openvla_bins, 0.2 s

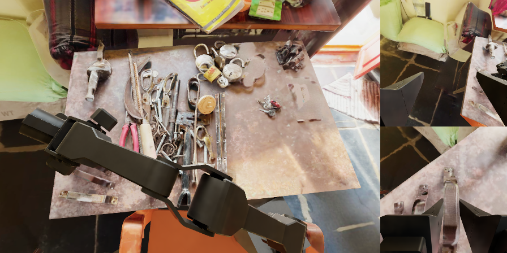R -309 37 548, -45 -1 89, 58 -76 29, 18. L -480 120 256, -33 -44 83, 91 -39 15, 86. Camera 564, 1 -34 -94

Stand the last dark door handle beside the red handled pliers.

128 128 128 127 129 127 90 128 128 128 128 128 128 255
